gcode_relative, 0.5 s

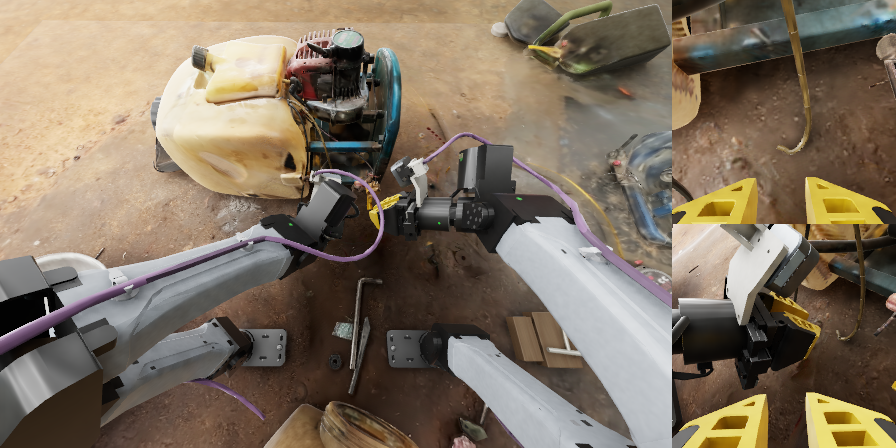R 253 -78 164, 28 83 -49, 74 -51 -44, 15. L 303 29 68, 67 -8 -74, -16 -99 -4, 20. Camera 57 2 557, 39 0 -92, 1 -100 0

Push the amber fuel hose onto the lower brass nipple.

T1 G91 G1 X0.0 Y0.0 Z0.0 A0.0 B0.0 C0.0 S13.6
T2 G91 G1 X8.5 Y-3.2 Z-14.0 A1.0 B-1.8 C-3.7 S20.0
